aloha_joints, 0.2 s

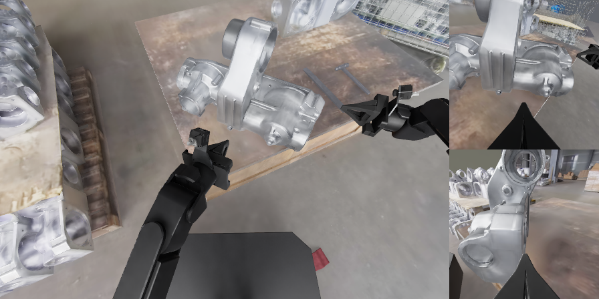R joints -36 40 32 -39 14 69 -66, 587 -325 151, 40 92 -5, 92 -40 0, 0. L joints -16 -2 -20 118 8 -7 -29, 445 19 199, 83 -49 -26, -46 -87 17, 0. Torso joints 160. Base. Camera 219 23 595, 48 0 -88, -1 -100 0
[-0.277, -0.027, -0.350, 2.053, 0.131, -0.118, -0.503, 0.00, -0.631, 0.703, 0.553, -0.678, 0.250, 1.202, -1.152, 0.00, 0.160, 0.000, 0.000, 0.000]

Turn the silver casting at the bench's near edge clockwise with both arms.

[-0.277, -0.027, -0.350, 2.052, 0.131, -0.118, -0.503, 0.00, -0.631, 0.703, 0.553, -0.678, 0.250, 1.202, -1.152, 0.00, 0.160, 0.010, 0.001, -0.001]
